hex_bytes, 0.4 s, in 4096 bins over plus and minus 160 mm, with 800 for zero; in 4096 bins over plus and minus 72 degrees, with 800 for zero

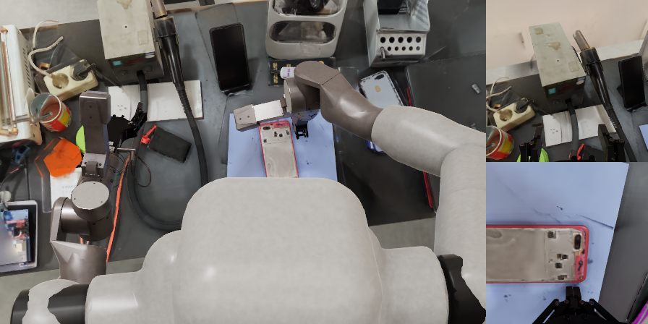R 121 1328 346, 0 100 1, -15 -1 99, 0. L -236 1112 325, 6 55 83, 100 1 -8, 70. Camera 1348, 0 98 19, 100 0 0

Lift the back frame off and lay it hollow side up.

95584C8167FF80B6D6FFF800800800800800800000
